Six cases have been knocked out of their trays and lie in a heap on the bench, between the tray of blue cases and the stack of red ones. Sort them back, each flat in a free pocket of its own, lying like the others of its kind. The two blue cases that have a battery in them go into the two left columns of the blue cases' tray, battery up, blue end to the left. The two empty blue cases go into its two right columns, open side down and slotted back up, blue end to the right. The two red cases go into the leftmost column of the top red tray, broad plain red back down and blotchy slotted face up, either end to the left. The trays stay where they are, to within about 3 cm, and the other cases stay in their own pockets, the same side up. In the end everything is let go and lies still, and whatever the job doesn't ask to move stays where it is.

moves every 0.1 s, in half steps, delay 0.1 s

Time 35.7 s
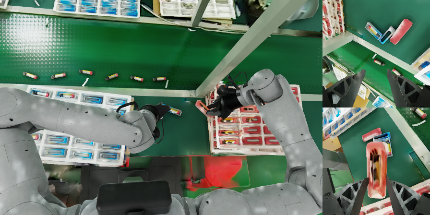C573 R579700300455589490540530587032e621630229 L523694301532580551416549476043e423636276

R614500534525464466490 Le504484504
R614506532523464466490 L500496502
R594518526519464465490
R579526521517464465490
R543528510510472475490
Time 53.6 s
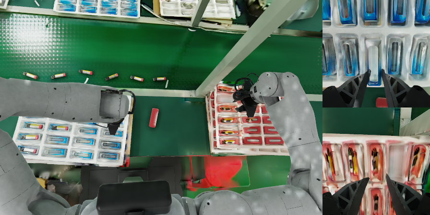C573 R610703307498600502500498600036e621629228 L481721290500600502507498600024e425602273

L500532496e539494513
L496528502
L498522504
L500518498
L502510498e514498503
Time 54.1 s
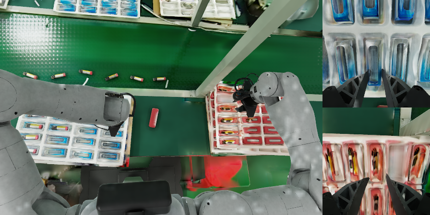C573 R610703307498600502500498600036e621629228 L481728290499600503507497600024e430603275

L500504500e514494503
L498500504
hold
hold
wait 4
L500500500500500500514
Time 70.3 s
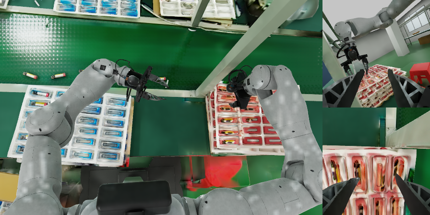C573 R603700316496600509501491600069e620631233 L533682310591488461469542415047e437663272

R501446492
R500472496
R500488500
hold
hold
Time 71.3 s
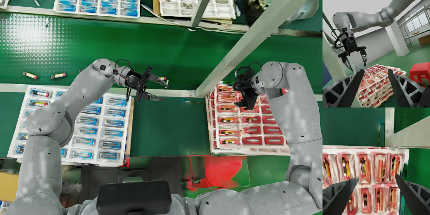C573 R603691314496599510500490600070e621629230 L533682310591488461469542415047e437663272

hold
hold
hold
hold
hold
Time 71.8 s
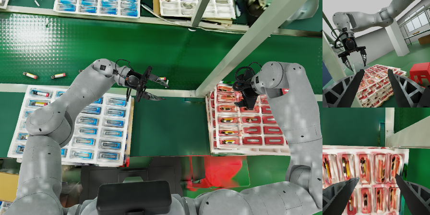C573 R603690314496599510500490600070e621629230 L533682310591488461469542415047e437663272

hold
hold
hold
hold
hold
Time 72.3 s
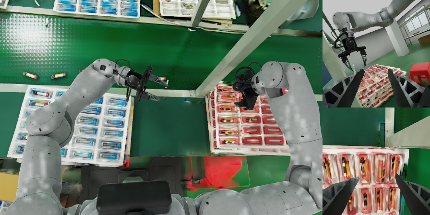C573 R603690314496599510500490600070e621629230 L533682310591488461469542415047e437663272

done
